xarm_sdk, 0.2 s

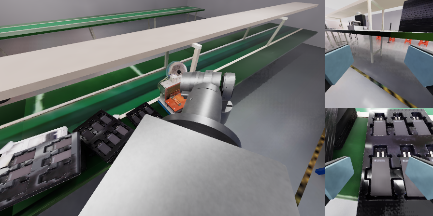R 298 -398 61, 64 -28 -71, -41 -91 -1, 82. L 330 399 -23, 100 0 -2, 0 -100 1, 82. Base. Head -67 50. Camera 38 -57 784, 25 -60 -76, -92 -39 1
right.set_servo_cartesian([297.8, -397.8, 60.7, -179.2, -44.7, -24.9])
right.set_gripper_position(850)
left.set_servo_cartesian([330.4, 399.1, -23.3, 150.7, -88.6, 29.3])
left.set_gripper_position(850)
base.move(0.0, 0.0, 0.0)
head.move(-66.8, 50.2)

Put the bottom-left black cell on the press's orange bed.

right.set_gripper_position(789)
left.set_servo_cartesian([330.4, 399.0, -23.2, 151.2, -88.6, 28.7])
head.move(-66.7, 50.2)
